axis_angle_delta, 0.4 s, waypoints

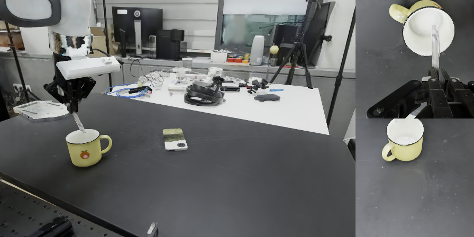R 373 103 170, 7 27 -96, -96 28 1, 9. Camera -36 -401 398, 84 36 -41, 40 -91 2

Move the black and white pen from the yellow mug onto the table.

position: 11.2 7.1 -3.1; rotation: -0.97 0.26 -0.01 25.1; gripper: 0.0
